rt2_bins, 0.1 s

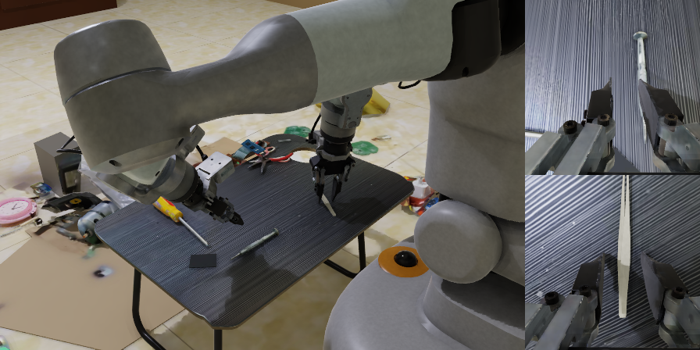R 341 -54 13, 15 -9 -98, -52 -85 0, 28. L 364 189 64, 0 -67 -74, -100 0 -1, 20. Camera -274 767 658, 61 -62 -50, -71 -70 0

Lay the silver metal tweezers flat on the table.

0 128 128 128 128 128 128 179 128 128 128 128 128 128 196
